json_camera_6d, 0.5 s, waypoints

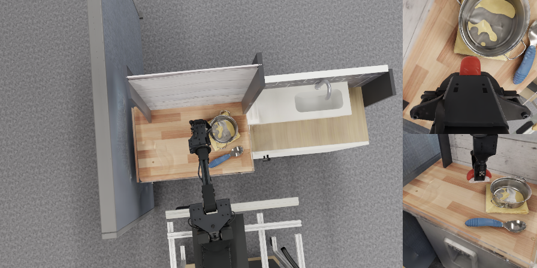R -5 3 1228, 0 11 99, 64 77 -9, 28. Camera 1293, 0 -11 -99
{"arm": {"position": [-0.005, 0.003, 1.228], "rotation": [0.772, -0.632, 0.071, 0.636, 0.767, -0.087], "gripper": 0.028}}

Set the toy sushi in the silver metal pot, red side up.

{"arm": {"position": [0.078, -0.012, 1.257], "rotation": [0.789, -0.611, 0.061, 0.614, 0.785, -0.085], "gripper": 0.000}}
